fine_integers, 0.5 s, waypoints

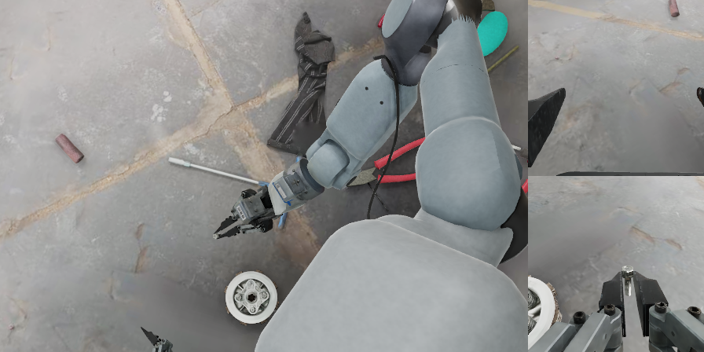R 302 -68 117, 39 74 -55, 91 -41 9, 10. L 304 211 234, 81 -12 -58, -14 -99 1, 101. Camera 109 41 1453, 14 -19 -97, -81 -59 0
30200,-6824,11661,-20149,-13625,-11511,1034,30378,21127,23442,27177,-1898,14035,10140

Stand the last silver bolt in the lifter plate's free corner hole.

21946,-4083,10470,-18084,-12308,-12525,403,30378,21127,23442,27177,-1898,14035,10140
